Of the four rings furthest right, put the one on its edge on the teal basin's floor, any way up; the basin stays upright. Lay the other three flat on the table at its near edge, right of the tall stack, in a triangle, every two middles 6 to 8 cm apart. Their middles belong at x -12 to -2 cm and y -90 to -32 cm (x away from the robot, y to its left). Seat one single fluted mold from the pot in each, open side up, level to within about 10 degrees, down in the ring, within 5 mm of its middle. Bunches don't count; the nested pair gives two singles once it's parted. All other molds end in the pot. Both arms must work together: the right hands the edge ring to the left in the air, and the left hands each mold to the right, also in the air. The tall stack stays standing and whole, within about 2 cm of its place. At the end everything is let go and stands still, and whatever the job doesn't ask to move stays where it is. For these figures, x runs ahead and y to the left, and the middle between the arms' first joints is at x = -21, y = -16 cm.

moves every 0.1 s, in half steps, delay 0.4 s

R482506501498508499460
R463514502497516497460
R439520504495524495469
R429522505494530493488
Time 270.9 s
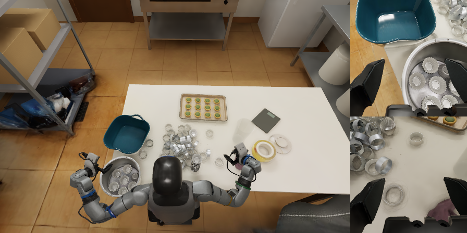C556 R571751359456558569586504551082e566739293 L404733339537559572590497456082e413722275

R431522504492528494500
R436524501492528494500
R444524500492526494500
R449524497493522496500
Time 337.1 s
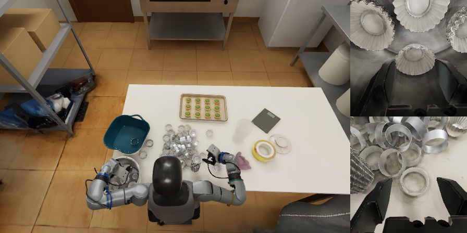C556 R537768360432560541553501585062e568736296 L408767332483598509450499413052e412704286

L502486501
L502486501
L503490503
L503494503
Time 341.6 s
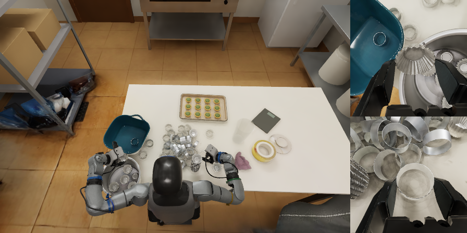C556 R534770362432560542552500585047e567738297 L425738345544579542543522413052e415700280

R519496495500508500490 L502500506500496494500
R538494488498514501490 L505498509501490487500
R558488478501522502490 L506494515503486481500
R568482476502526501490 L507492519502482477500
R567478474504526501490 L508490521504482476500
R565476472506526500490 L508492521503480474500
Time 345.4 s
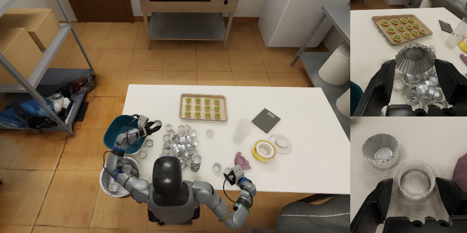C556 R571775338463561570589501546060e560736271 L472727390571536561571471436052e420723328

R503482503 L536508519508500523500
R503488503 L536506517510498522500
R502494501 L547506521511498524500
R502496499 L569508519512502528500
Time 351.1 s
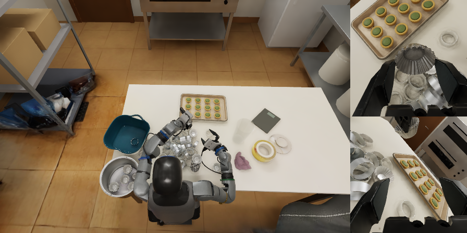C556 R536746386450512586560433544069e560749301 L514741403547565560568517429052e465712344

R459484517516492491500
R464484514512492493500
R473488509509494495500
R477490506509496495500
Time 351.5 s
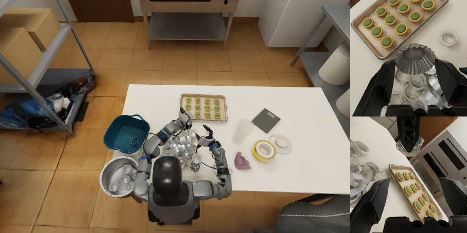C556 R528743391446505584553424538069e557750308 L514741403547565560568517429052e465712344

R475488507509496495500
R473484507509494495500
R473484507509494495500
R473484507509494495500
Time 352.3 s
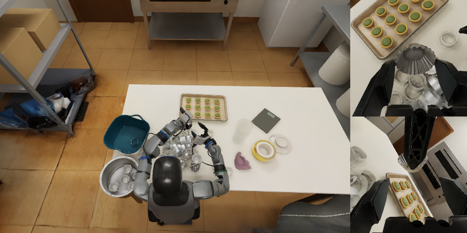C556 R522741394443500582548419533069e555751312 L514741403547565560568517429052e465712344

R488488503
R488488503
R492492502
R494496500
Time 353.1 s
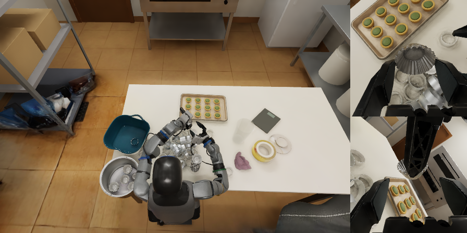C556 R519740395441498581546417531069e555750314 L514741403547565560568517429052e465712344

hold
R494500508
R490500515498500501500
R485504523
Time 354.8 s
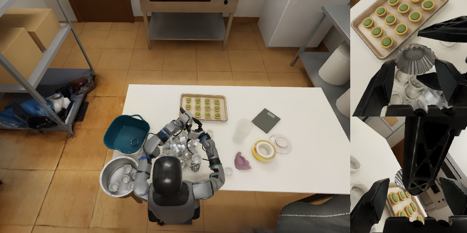C556 R514739402441498581547418532069e550750321 L514741403547565560568517429052e465712344

R501500502500500500486
R501500502500500500486
R501500502500500500486
hold
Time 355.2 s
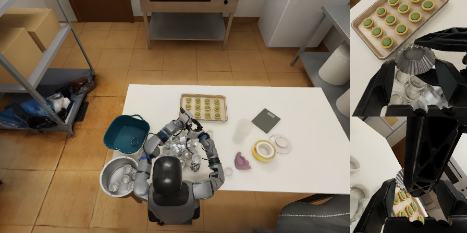C556 R513740402442499581547418532051e550750321 L514741403547565560568517429052e465712344

hold
hold
hold
R502502501
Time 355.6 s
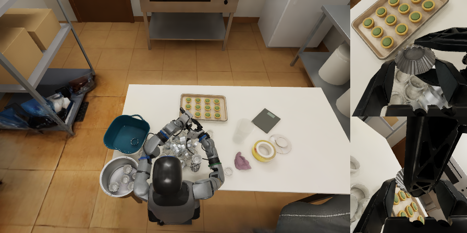C556 R513740403441499581547418532050e550750321 L514741403547565560568517429052e465712344

R503504503
R505506505
R508508508
R517514516
R524520520
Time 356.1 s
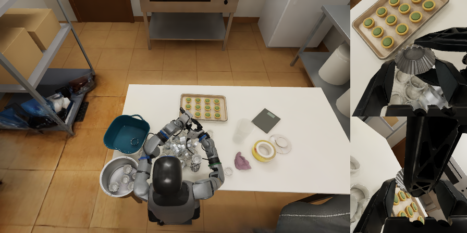C556 R513740403441498581547418532050e550750322 L514741403547565560568517429052e465712344

R548532510492508508490
R569542496487512514490 L503502497
R562522467491506521490
R560516455490506523490
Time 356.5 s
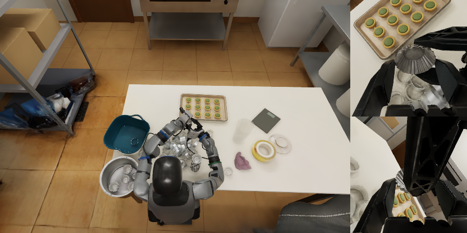C556 R513740404439497579546417532050e550749322 L513740404546564561569518430052e465712344

R558510445490506523490
R534494464496504516490
R532494465496504516490 L498498501500500500504
R539504454493504519490
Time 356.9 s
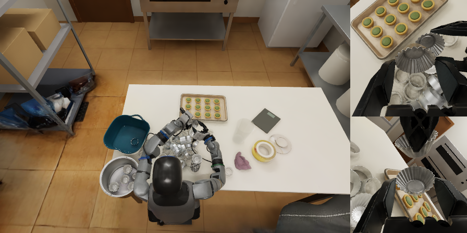C556 R525749402446500584555425536050e552750319 L514741403547565560568517428052e465712344

R553512442487506522490
R533498462494504516490
R531494461496504516490
R538502448490506517490
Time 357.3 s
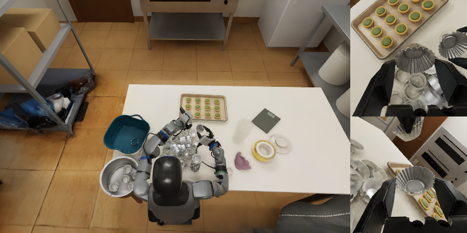C556 R533751395449500586565434538050e554752310 L514741403547565560568517428051e465712344

R549508435487506520490
R530496459493504514490
R528496457493504514490
R533504446490504517490
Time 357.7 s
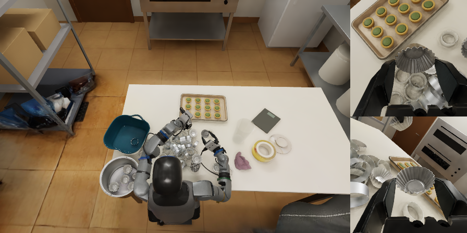C556 R540753387453501588573444540050e556752301 L514741403547565560568517429051e465712344

R543510430485506521490
R527498455493504514490
R527498455493504514490
R533506446488504516490
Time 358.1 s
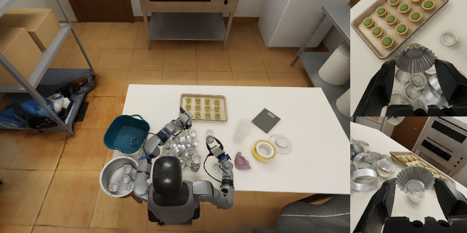C556 R546755378456503590580455541050e557751293 L514741403547565560568517428051e465712344

R543512428484506519490
R529504453491504513490
R529502453491504513490
R534508443488506516490
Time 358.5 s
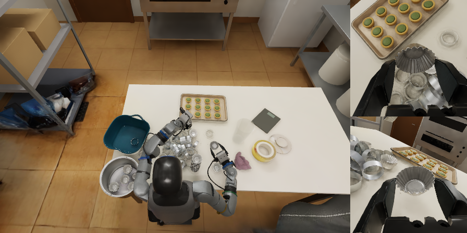C556 R552757369459505591585467541050e557749285 L514741403547565560568517428051e465712344

R547516427482508519490
R533508452489506513490
R533510454489506511490
R532512450487506512490
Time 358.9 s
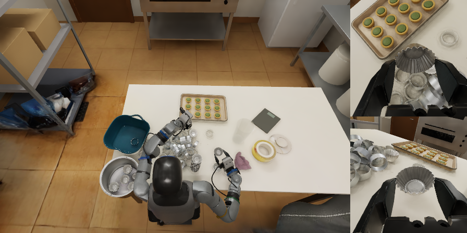C556 R557758361460508591588477541050e557746278 L514741403547565560568517428051e465712344

R537514445485508512490
R533510454489508511490
R528508459490506509490
R521506471493504504490
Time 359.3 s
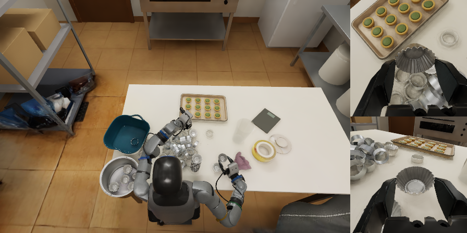C556 R563761351462512592591490539050e556743273 L514741403547565560568517428051e465712344

R518506474493504504490
R518504474492504502490
R518504474492504502490
R517504477494504502490e494496491
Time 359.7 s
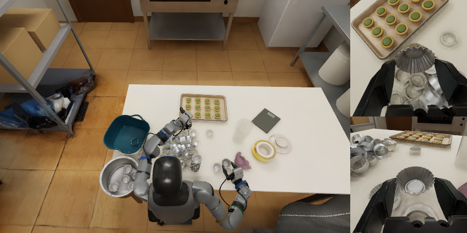C556 R567762345463514592593499537050e555741270 L514741403547565560568517428051e465712344

R515504477494504502490
R515506477494504500490
R515506477492504500490
R515506477494504500490
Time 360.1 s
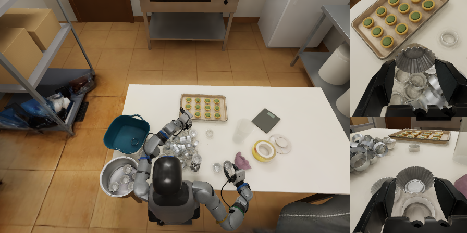C556 R569763343464515592593502536050e555740269 L514741403547565560568517428051e465712344

R511504480494504500490
R510502485
R509502487
R507500488
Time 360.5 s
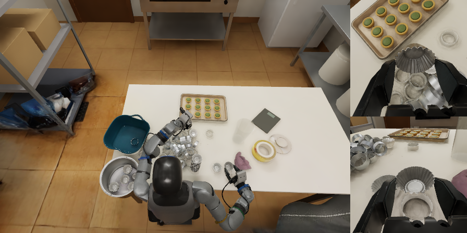C556 R570763341465516592594504535050e555741269 L514741403547565560568517428051e465712344

R507500488
R508500490
R504500493
R503500495
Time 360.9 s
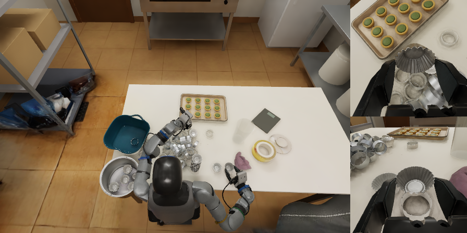C556 R570764340465517592594505535050e555740269 L514741403547565560568517428051e465712344

hold
hold
hold
hold
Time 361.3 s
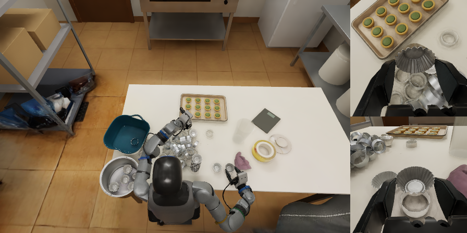C556 R571764339466518592594505534050e555740268 L514741403547565560568517428051e465712344

R501510498501500502490
R503522495
R502538493499500504490
R499552490497498505490
R498544492
R498534492
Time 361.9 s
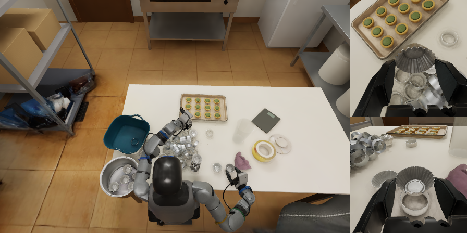C556 R572764339466518592594505534050e555740268 L514741403547565560568517428051e465712344

R495520495
R496512499
R494504500
R494498500
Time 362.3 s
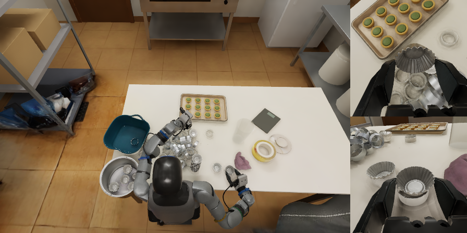C556 R572770338466517592594507534050e554744271 L514741403547565560568517428051e465712344

R494498502499498502514
R495498503499500502513
R497500503499500502508
R497500503
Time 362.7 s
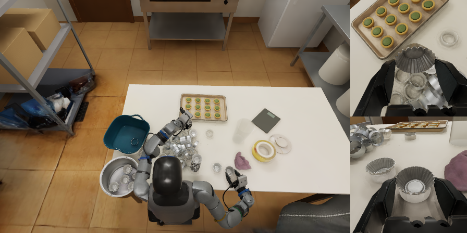C556 R572772337466517592594507534050e554744272 L514741403547565560568517428051e465712344

hold
hold
R501488496
R503474487
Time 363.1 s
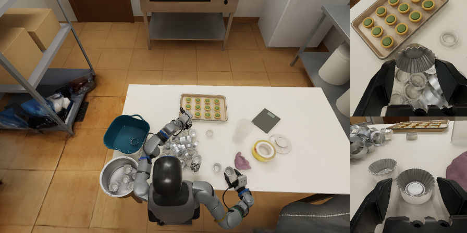C556 R572771337465518592594507534062e554744271 L514741403547565560568517428051e465712344

R506462482
R508458483
R506470492
R504486499
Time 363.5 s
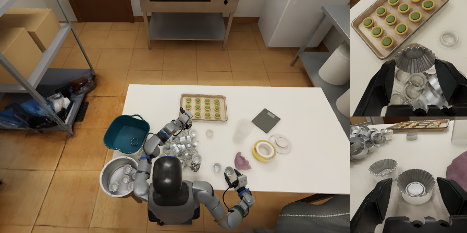C556 R572770336465518592594508534062e554743270 L514741403547565560568517428051e465712344

R502494499
hold
hold
hold
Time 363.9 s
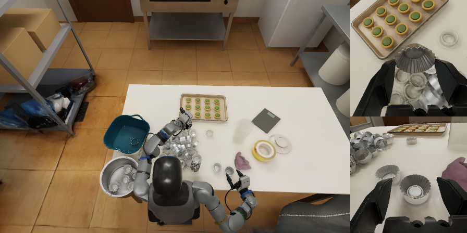C556 R573765334465518592594508534062e554739267 L514741403547565560568517428051e465712344

hold
hold
R492502523497500497500
R485502545493500496500
R474506565488500493500
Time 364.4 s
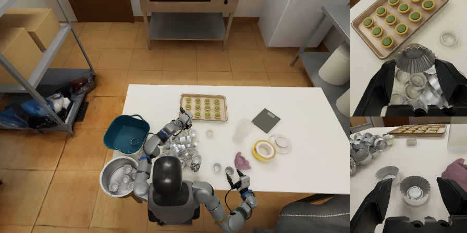C556 R573764334465518592594508534062e554739267 L514741403547565560568517428051e465712344

R470508574486502493500
R467508577486502493500
R476508556489500497500
R477510554489500497500
R478510564488502495500
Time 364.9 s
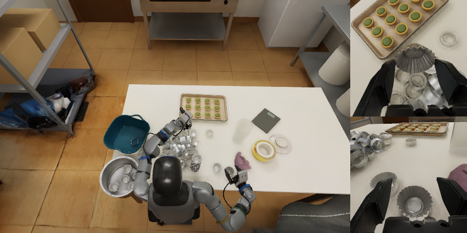C556 R571764342466522591594507533062e556738269 L514741403547565560568517428051e465712344

R471508576488502493500
R479508553488502495500
R479510551488502495500
R477508562488502493500
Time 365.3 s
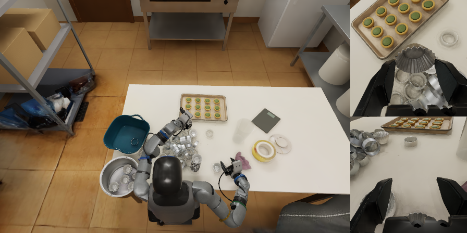C556 R567765353467529590594506532062e560738273 L514741403547565560568517428051e465712344

R471506576488502493500
R481508553488502495500
R481510551486502495500
R481510561486504493500
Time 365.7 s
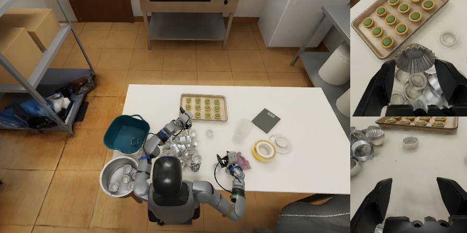C556 R563765365469536588595505531062e564738281 L514741403547565560568517428051e465712344

R477508577485504492500e498512583
R487512551488504493500
R488514549488504493500
R487512553488502493500
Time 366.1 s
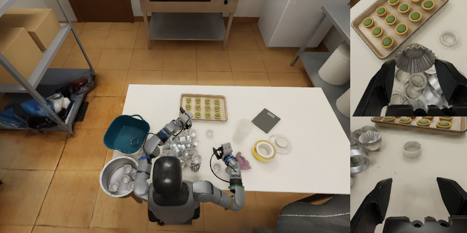C556 R558765376470543585595504531062e566739292 L514741403547565560568517428051e465712344

R485506560490502492500
R490510548490504492500
R491508538492502492500
R492504533494502493500
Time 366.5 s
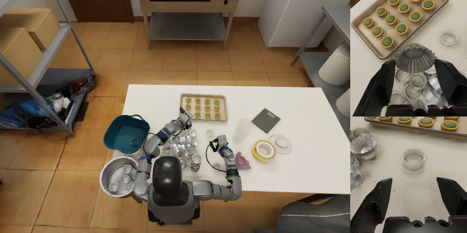C556 R554766386472549583595504530062e565740304 L514741403547565560568517428051e465712344

R495500528497502495500
R495498526
R496494524498500494500
R494492524
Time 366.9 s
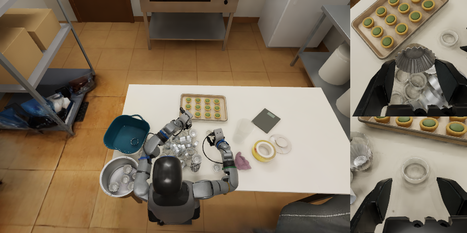C556 R551767394474554580596503529062e563740313 L514741403547565560568517428051e465712344

R494492524
R494492524501500496500
R495490520
R495490514
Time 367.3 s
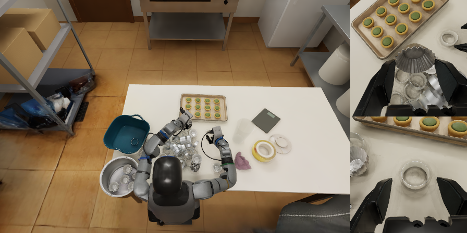C556 R550769397475557578596503528062e561739318 L514741403547565560568517428051e465712344

R494490510
R495486512
R495486512
R495486512
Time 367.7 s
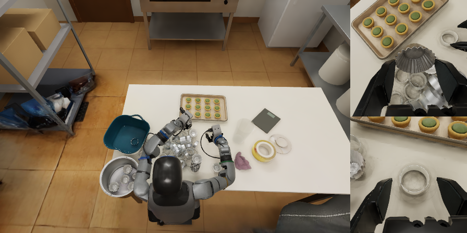C556 R550769400477559578596502527062e560739320 L514741403547565560568517428051e465712344

R498490507
R499494504
R499496502
R499496502
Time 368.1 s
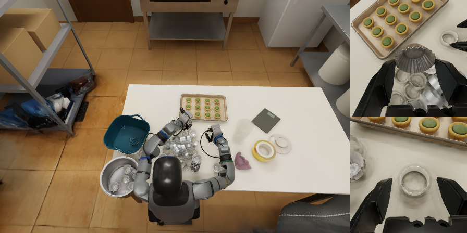C556 R550769400477558578596502528062e560739321 L514741403547565560568517428051e465712344

hold
hold
hold
hold
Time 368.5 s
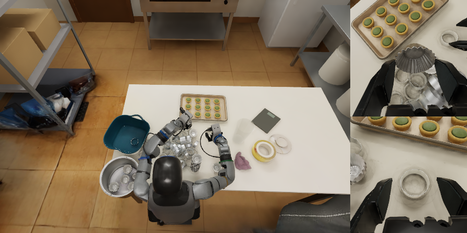C556 R550768401477558578596501528062e560739321 L514741403547565560568517428051e465712344

R499516504
R499532511
R502542514
R503540512
R504530507
R503516503
R501506502
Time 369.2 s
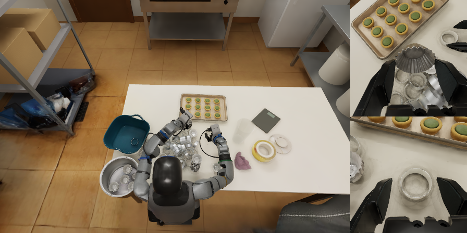C556 R549771402477558578596501528062e559740322 L514741403547565560568517428051e465712344

hold
hold
R501500502500500500475
R501500502500500500475
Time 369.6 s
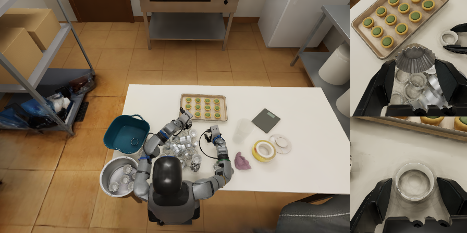C556 R550776403477558578596501528062e557741323 L514741403547565560568517428051e465712344

R500500500500500500487
R498500501500500500490
R500500500500500500490
R500500500500500500490
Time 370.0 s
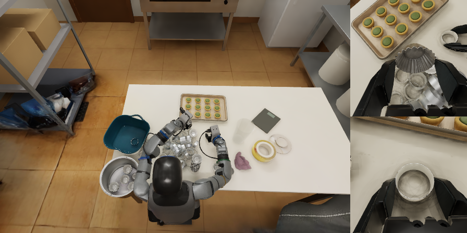C556 R550776403477558578596501528049e557741323 L514741403547565560568517428051e465712344

R500488500
R500478500
R498470499
R501464502
R501472502
R502484501
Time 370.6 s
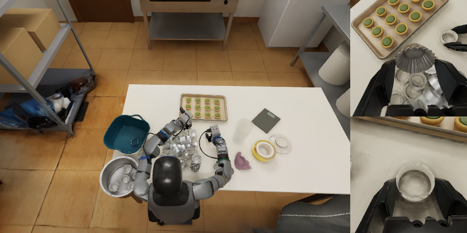C556 R549776403477558578596500528048e557741323 L514741403547565560568517428051e465712344

R502492501
R504494501
R504494501
R504494501
